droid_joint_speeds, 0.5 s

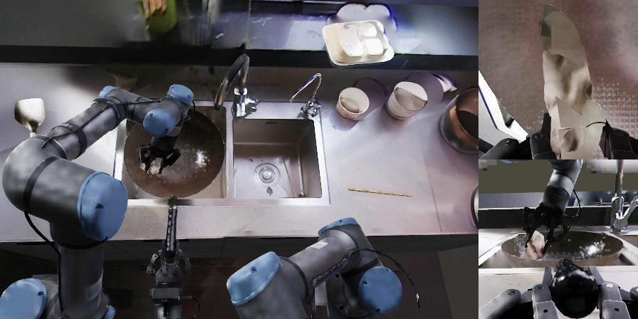R joints 24 -138 -93 -130 24 180, 158 117 259, 100 0 0, 0 -100 0, 36. L joints -111 -125 -92 -89 99 -35, 415 188 218, -49 35 -80, 6 -90 -43, 41. Camera 0 0 1396, 36 -9 -93, -4 -100 8

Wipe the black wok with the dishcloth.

[0.00, 0.00, 0.00, 0.00, 0.00, 0.00, 1.00, -0.01, 0.03, -0.08, 0.32, 0.04, -0.03, 0.98]
